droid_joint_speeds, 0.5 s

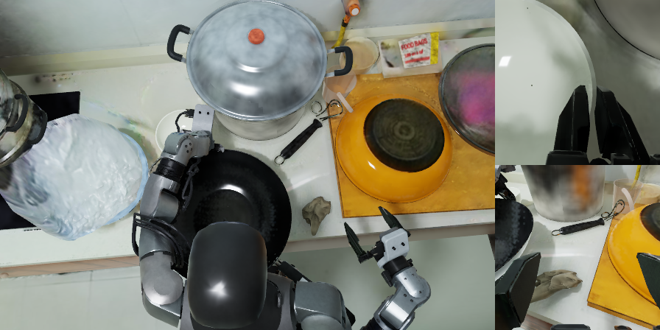R joints 20 -20 -63 -37 35 36 70, 175 -270 178, 87 41 -27, 42 -91 -4, 82. L joints -82 28 -37 47 -81 65 36, 411 108 56, 46 -2 -89, -11 -99 -4, 6. Camera 33 -23 1023, 30 2 -95, 2 -100 -1

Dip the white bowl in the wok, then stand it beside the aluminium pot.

[0.00, 0.00, 0.00, 0.00, 0.00, 0.00, 0.00, 0.00, -0.08, 0.38, -0.42, -0.40, 0.39, 0.07, -0.95, 1.00]
